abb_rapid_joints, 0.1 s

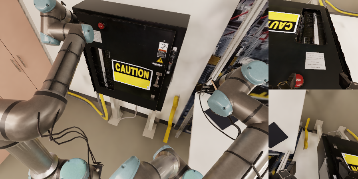R joints 44 -126 110 -95 -70 -42, 377 -338 322, 48 1 -88, 0 100 0, 87. L joints 90 -83 72 -126 -96 6, 699 392 453, 73 -9 -68, 13 99 1, 88. Camera -122 9 868, 66 4 -75, 9 -100 3
T_ROB_R: MoveAbsJ [44.5,-126.0,110.1,-94.6,-69.8,-41.8], vmax, fine, tool0;
T_ROB_R: g_MoveTo 87.4;
T_ROB_L: MoveAbsJ [90.4,-83.0,72.2,-126.4,-95.5,6.2], vmax, fine, tool0;
T_ROB_L: g_MoveTo 87.5;

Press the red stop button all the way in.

T_ROB_L: MoveAbsJ [86.1,-77.3,70.2,-134.6,-95.0,4.0], vmax, fine, tool0;
